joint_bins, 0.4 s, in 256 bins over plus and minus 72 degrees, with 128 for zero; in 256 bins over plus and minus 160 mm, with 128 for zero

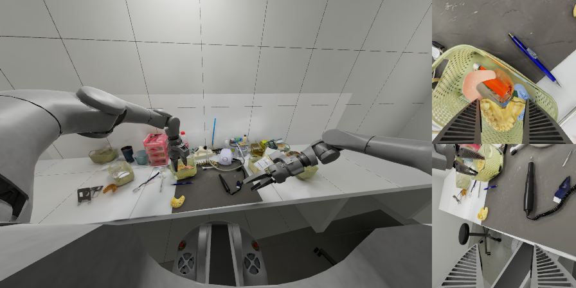R joints -18 -74 -79 -92 104 -65 32, 184 -144 140, 0 81 -59, 25 -57 -78, 80. L joints -15 27 133 -51 -19 -18 -58, 404 259 69, 13 1 -99, -81 58 -10, 69. Base. Camera -244 24 591, 89 0 -47, 0 -100 1

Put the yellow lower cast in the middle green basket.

128 128 128 128 128 128 128 174 128 128 128 128 128 128 128 180 128 128 128
